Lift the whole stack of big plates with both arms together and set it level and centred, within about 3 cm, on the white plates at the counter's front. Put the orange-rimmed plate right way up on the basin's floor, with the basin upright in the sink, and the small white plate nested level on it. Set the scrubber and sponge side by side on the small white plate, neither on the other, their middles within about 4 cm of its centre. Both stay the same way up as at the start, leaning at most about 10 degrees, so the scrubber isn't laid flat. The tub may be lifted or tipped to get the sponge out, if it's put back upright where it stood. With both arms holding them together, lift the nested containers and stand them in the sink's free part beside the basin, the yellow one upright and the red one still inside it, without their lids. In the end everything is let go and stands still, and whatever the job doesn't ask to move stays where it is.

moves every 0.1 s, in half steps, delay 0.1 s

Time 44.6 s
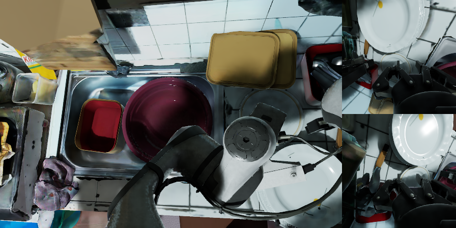C574 R582679283481598493404480481060e554547197 L542680274526596508405527482061e445568197

R481542568504556495500 L476540651501554519500
R486534558504548495500 L483534625501544516500
R495522539502534496500 L495524578501528512500
R501512523501522497500 L501514540499516510500
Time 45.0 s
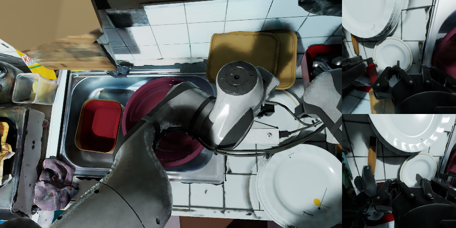C574 R578685292482598500402482505060e553550203 L537685295522598503403522507061e446580211

R506504516501514497500 L503506515499510510500
R507502510502510499500 L501500504499506510500
R507502510502508499500 L492498503499504510500
R507502507501506497500 L488498503499502510500
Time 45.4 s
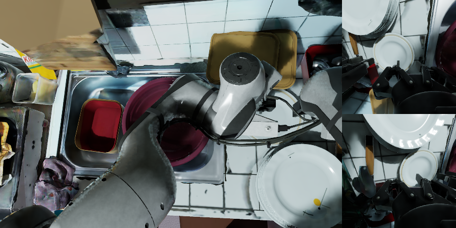C574 R577686293482598501402482510060e553551204 L539687298521598502403521513061e447586214

R506504506 L488500503498500508500
R505504504 L489500502
R504502502 L492502503
L496502501
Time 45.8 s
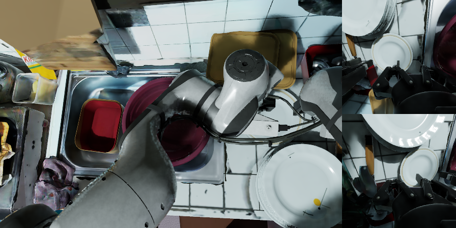C574 R578686294482598502402482513060e553551205 L537686299518598501402517514061e447587214

hold
hold
hold
hold
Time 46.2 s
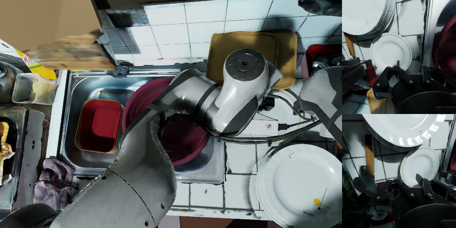C574 R578686294482598502402482513060e553551205 L537687299517598501402517513061e447587215

R494528492 L501526494
R488556486 L503554491
R487578485 L504576492
R487588485 L508586497
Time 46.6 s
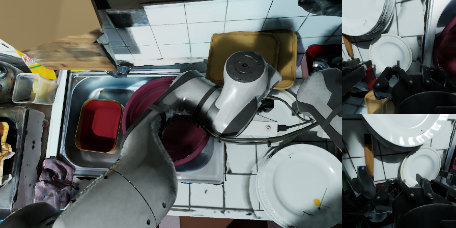C574 R577691294484599501402484512060e553553207 L536692297516599499402516512061e448589215

R491574489 L511572505505500497500
R496556493 L514554510507500496500
R498538497 L515536512507500496500
R497526499503500505500 L515524512506500494500
